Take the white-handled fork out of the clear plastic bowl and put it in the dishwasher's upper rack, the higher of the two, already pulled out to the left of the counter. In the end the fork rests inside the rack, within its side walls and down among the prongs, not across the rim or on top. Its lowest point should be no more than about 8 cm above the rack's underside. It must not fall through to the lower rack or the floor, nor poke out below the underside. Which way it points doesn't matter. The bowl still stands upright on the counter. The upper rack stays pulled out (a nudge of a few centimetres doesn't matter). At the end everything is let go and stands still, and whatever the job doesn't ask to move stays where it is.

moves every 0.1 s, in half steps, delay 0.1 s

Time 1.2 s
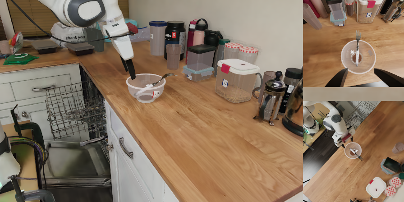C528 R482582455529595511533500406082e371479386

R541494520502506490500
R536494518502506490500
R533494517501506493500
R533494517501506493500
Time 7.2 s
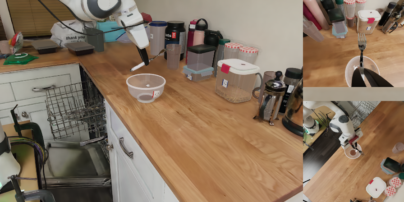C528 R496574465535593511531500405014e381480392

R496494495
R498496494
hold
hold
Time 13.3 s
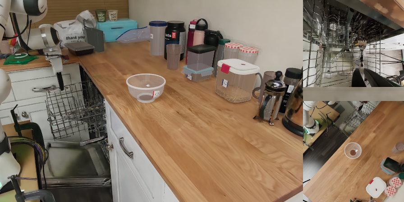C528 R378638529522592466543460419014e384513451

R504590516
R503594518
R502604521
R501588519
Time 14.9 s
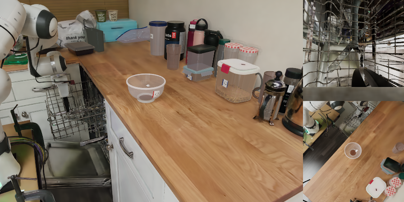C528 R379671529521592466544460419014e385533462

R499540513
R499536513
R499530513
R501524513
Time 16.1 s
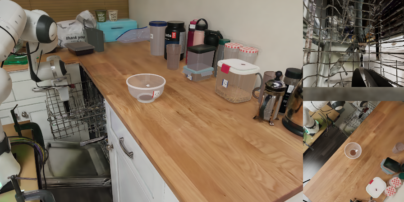C528 R379677531522592468543461419014e383538464

R502496499
R501496497
R501496497
R501498497
R501498497
R501498497
R501498497
R501498497498500501515
R498498496498500501515
R498496496498500501512
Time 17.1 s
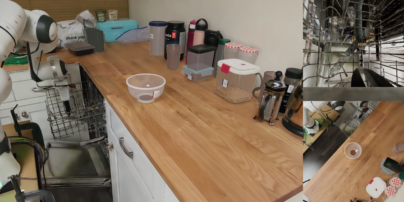C528 R379677531522592468543461419027e384538464

R498496496
R498496496
R498496496
R498468496
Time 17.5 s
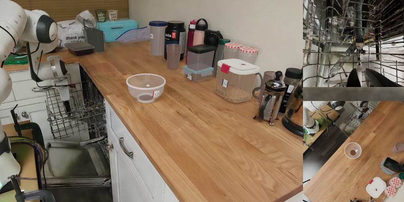C528 R379677531522592468543461419028e384537464

R498438496
R498404496
R498378494
R497366488
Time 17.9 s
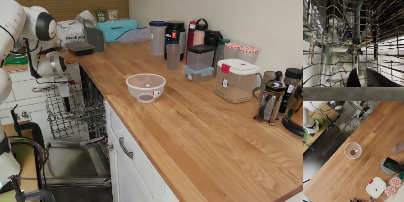C528 R380667533523592468542461418028e384532462

R495366483
R493374479
R491386478496500506500
R491424478496500506500
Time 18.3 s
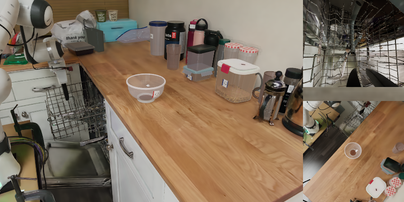C528 R380648534525592468542460418028e384522457

R490460480497500508500
R490490480497502508500
R488506481497502508500
R488510486497502508500
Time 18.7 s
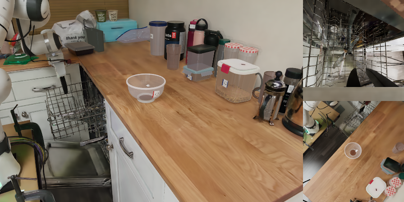C528 R381642532525591468542460419028e384517454

R487506490497502508500
R490504496499500507500
R494502500
hold
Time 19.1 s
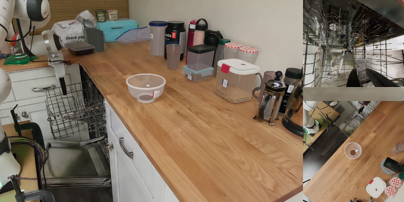C528 R379643531523591467542460419028e384517454

hold
hold
hold
hold
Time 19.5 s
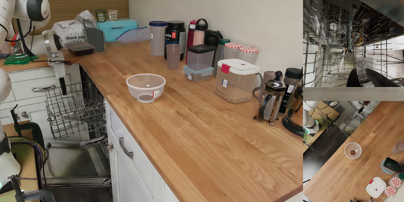C528 R379643531522592467543460419028e384517454

hold
hold
hold
hold
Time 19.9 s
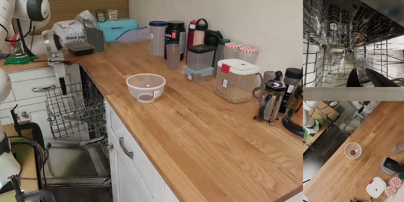C528 R379643531522592467543461419028e384517454

hold
hold
hold
hold
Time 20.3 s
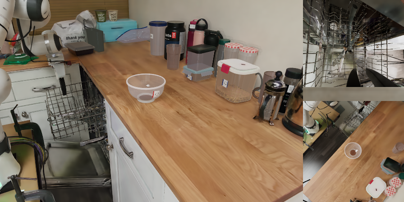C528 R379643531522592467543461419028e384517454

hold
hold
hold
hold
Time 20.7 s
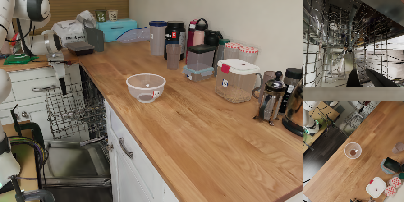C528 R379643531522592467543461419028e384517454

done
